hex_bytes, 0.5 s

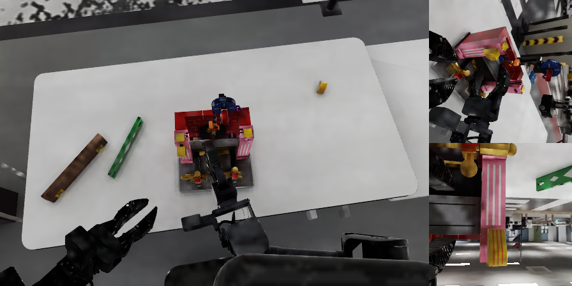R -19 799 287, -33 10 94, -4 -100 9, 66. L -155 715 110, 57 46 68, 77 0 -64, 22. Camera 925, 0 93 36, 100 0 0

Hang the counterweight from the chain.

7FE7FE89280080080054F800800800800800800C77
